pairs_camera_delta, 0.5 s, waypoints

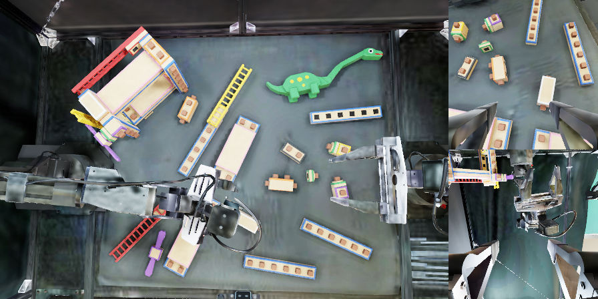R 204 54 549, -100 0 7, -1 99 -14, 61. L 13 122 663, 66 19 73, -26 97 -2, 57. Camera 862, -6 -10 -99

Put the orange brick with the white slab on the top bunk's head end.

L: position x=+32 y=+51 z=+75 rotation rx=+5.4 ry=-20.6 rz=+12.6 grip=-1
